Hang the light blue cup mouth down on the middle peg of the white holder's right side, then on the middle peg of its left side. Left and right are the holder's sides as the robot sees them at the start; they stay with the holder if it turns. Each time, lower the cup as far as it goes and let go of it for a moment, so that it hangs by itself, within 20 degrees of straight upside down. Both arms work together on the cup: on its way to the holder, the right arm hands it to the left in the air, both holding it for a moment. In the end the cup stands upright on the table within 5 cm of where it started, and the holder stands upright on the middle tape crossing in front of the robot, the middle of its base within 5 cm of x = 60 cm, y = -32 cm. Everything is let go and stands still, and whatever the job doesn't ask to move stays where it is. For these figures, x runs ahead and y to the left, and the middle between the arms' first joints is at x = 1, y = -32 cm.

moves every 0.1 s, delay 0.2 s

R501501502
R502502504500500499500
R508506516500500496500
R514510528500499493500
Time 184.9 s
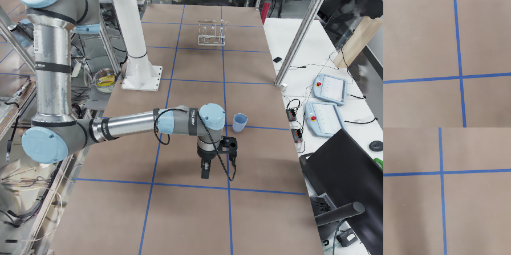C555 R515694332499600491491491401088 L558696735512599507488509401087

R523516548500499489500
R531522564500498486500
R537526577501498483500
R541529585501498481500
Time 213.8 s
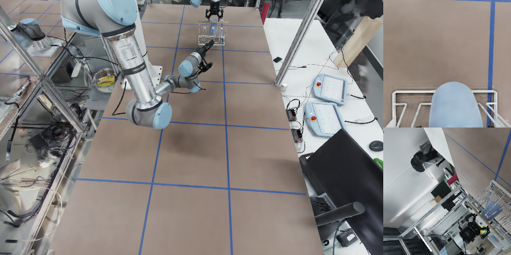C555 R528684538545507589440576524088 L547724675502600498600498497077

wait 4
L501500500500500500460
L501499499500500500460
L501499499500500500460
hold
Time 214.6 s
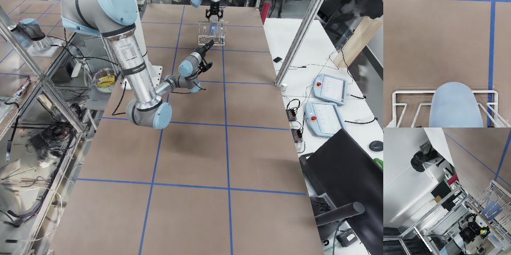C555 R528684538545507589440576524088 L547724675502600498600498497077

L500499500500500500460
L499497501500500500460
L499495500500500500460
L499492500500500500460
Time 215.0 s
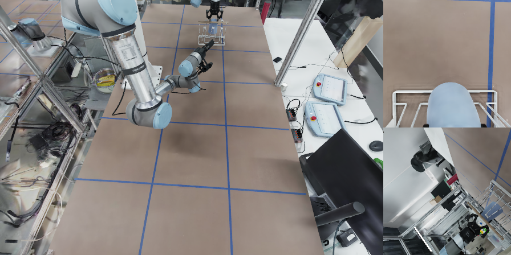C555 R528684538545507589440576524088 L547724675502600498600498497060

L499476500
L498462501
L498443501
L498429501
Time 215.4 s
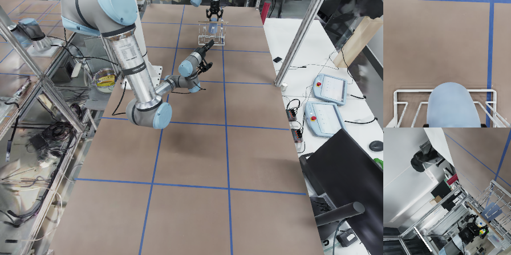C555 R528684538545507589440576524088 L547721675502600498600498497060

L498420500
L498415498
L497422489496501499490
L496431479493502498490
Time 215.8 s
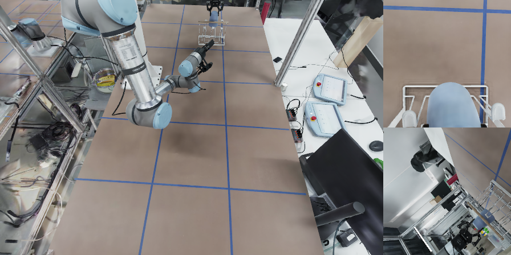C555 R528684538545507589440576524088 L546706675502600498600498497060

L495450457485504496490
L493465437479506494490
L492478417473508493490
L490486404469510492490
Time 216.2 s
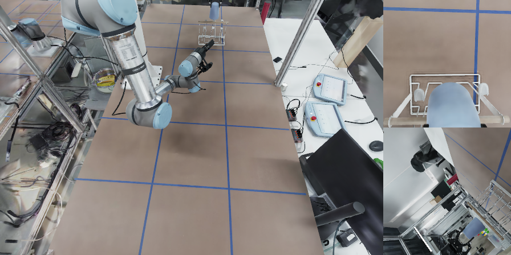C555 R528684538545507589440576524088 L546690670503600492600496496060

L488491395466511492490
L486494391464511492490
L485494389463511491490
L484494388463512491490
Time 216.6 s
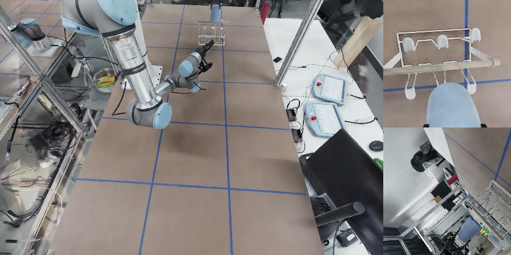C555 R528684538545507589440576524088 L545685648509594468599487490060

L483494387463512491490
L483493386462512491490
L484493386462512492490
L484493387462511492490
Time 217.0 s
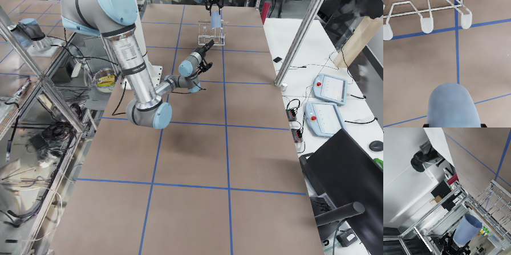C555 R528684538545507589440576524088 L543684621512579440596475487060

L484492388462511492490
L485492390463511492490
L486493402467510493490
L487493413471509494490
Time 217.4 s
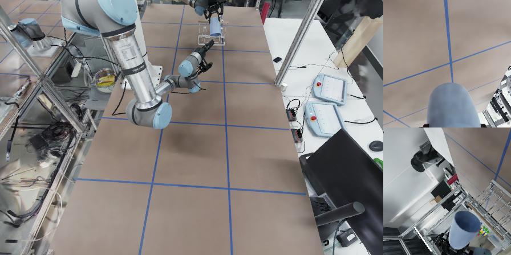C555 R528684538545507589440576524088 L540683594511556418592463487060

L490495436478507495490
L493496455484504497490
L495498473490503498490
L497499485495501499490
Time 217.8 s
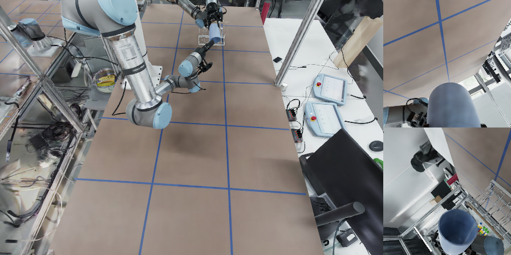C555 R528684538545507589440576524088 L537681571506532406589455491060

L498500492
L498500496
L499500498
hold
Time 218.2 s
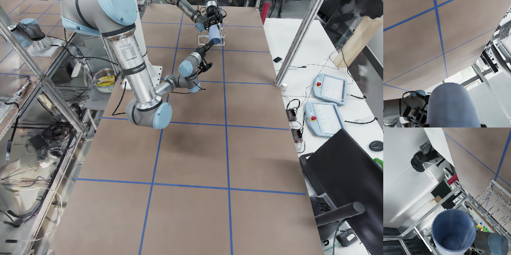C555 R528684538545507589440576524088 L537681567506528404588454492060

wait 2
R501499503
R502499506500501500500
R504498513500503501500
R506497520500505502500
R508498525500504502500
R509499527500503502500
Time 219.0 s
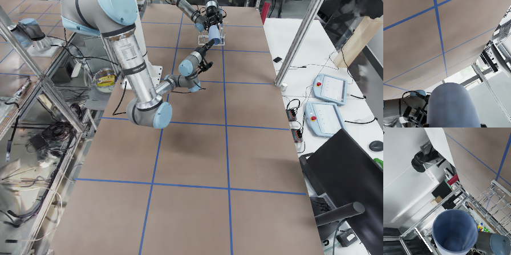C555 R529684539546507589440576525088 L537681567506528404588453492060

R513500531
R517502535
R520504539
R523504542
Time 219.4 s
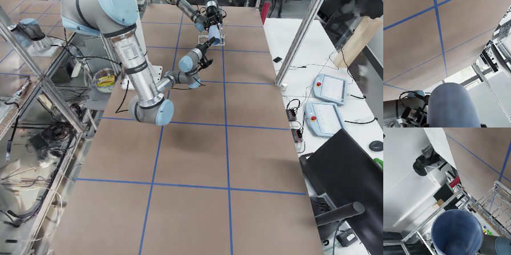C555 R531683546548508587440575527088 L537681567506528404588453492060

R523504540
R522503537
R517502528
R512501520
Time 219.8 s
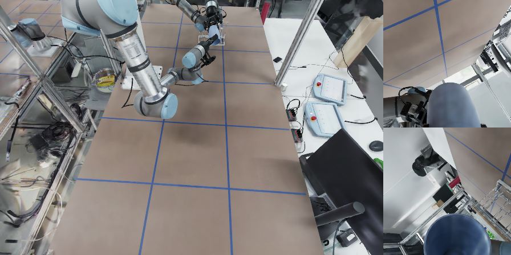C555 R536684555549508587439575527088 L537681567506528404588453492060

R507500512
R504500507
R502500503
R502500502
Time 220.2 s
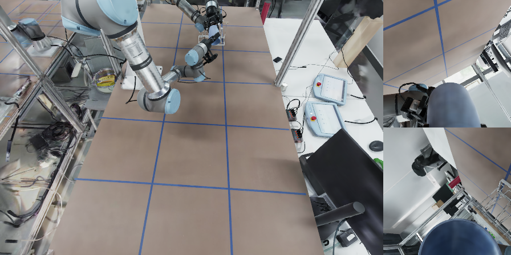C555 R539685561549508587439575527088 L537681567506528404588453492060

hold
hold
hold
hold
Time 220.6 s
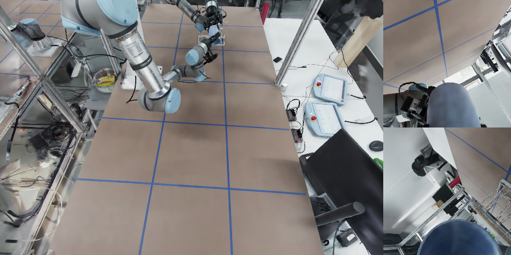C555 R539685561549508587439575527088 L537681567506528404588453492060

hold
R500499500500500500460
R499499500500500500460
R499499500500500500460
R499500500
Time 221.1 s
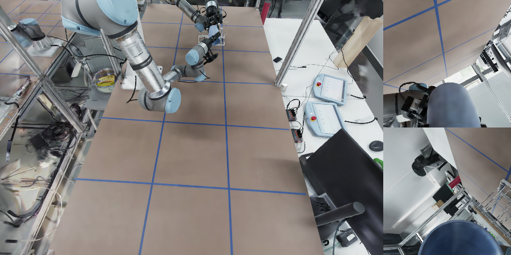C555 R539685561549508587439575527087 L537681567506528404588453492060

R499500499500500500460
R499500499500500500460
R499500499500500500460
hold
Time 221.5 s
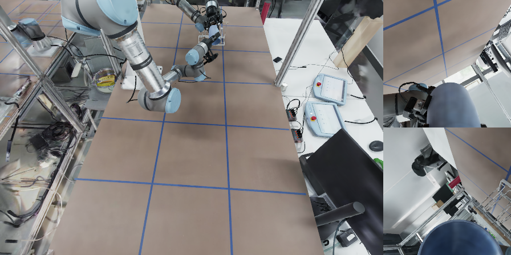C555 R539685561549508587439575527075 L537681567506528404588453492060

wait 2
L499501501500500500528
R500500500 L499501501500500500528
L499501501500500500528
L500501501500500500528
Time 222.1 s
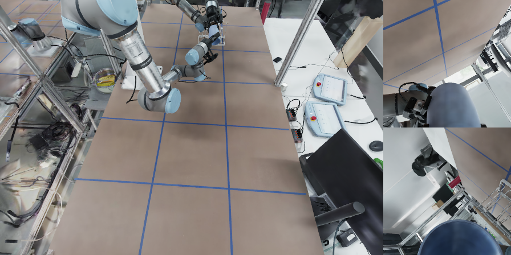C555 R539685561549508587439575527075 L537680567506528404588453492060

R500503497 L499499503500500500523
R501504494 L499498505500500500508
R501509483 L499494514
R502512473 L499490523
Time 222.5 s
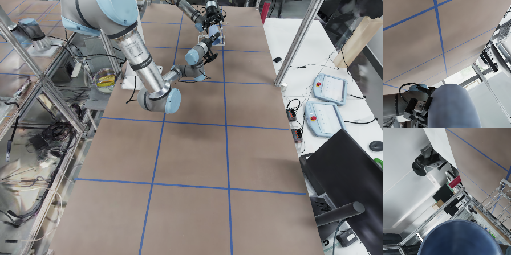C555 R539685561549508587439575527075 L537681567506528404588453492088

R504515463497500499490 L499488528500501500500
R506516457494499498490 L499488530501502499500
R511520445485498495490 L499491527504504497500
R515523434477496492490 L499495524507507495500
